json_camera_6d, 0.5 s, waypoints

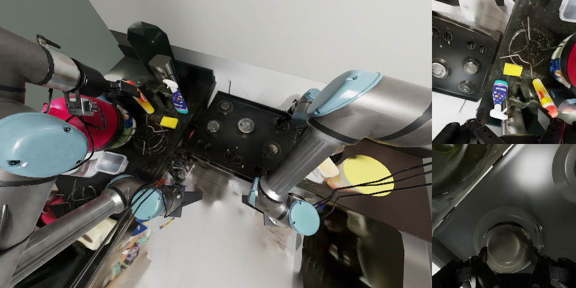R 507 -167 918, 1 27 96, -93 35 -9, 73. L -321 -178 440, 8 -13 99, -100 -4 7, 87. Camera 855, -4 -37 -93
{"right": {"position": [0.507, -0.167, 0.918], "rotation": [0.356, 0.897, -0.260, -0.934, 0.346, -0.088], "gripper": 0.073}, "left": {"position": [-0.321, -0.178, 0.440], "rotation": [-0.034, 0.990, 0.136, -0.996, -0.045, 0.075], "gripper": 0.087}}

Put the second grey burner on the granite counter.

{"right": {"position": [0.508, -0.166, 0.919], "rotation": [0.355, 0.897, -0.264, -0.935, 0.344, -0.090], "gripper": 0.045}, "left": {"position": [-0.321, -0.178, 0.440], "rotation": [-0.034, 0.990, 0.136, -0.996, -0.045, 0.075], "gripper": 0.088}}
